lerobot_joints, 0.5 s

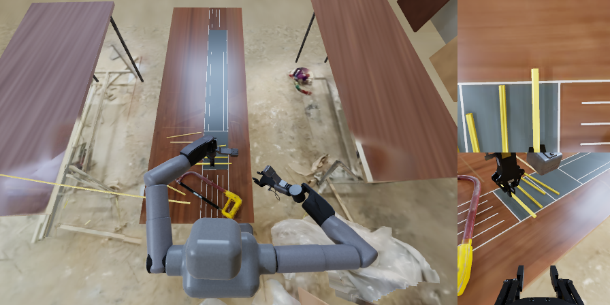R joints -3 91 -22 -120 67 11 17, 402 -191 113, 51 63 -58, 77 -63 0, 35. L joints -97 9 125 -60 -47 38 -57, 516 65 24, 0 0 -100, -100 -1 0, 7. Camera 44 -15 1226, 41 -1 -91, -1 -100 1
{"right_j1.pos": -3.2, "right_j2.pos": 90.8, "right_j3.pos": -22.0, "right_j4.pos": -119.7, "right_j5.pos": 66.8, "right_j6.pos": 11.2, "right_j7.pos": 16.7, "right_grip.pos": 50, "left_j1.pos": -96.6, "left_j2.pos": 8.8, "left_j3.pos": 125.0, "left_j4.pos": -59.8, "left_j5.pos": -47.3, "left_j6.pos": 38.4, "left_j7.pos": -57.1, "left_grip.pos": 10}

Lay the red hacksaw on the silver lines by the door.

{"right_j1.pos": -3.4, "right_j2.pos": 94.1, "right_j3.pos": -22.8, "right_j4.pos": -117.3, "right_j5.pos": 68.5, "right_j6.pos": 8.1, "right_j7.pos": 18.7, "right_grip.pos": 52, "left_j1.pos": -95.4, "left_j2.pos": 8.5, "left_j3.pos": 125.0, "left_j4.pos": -59.2, "left_j5.pos": -47.3, "left_j6.pos": 38.1, "left_j7.pos": -56.3, "left_grip.pos": 0}
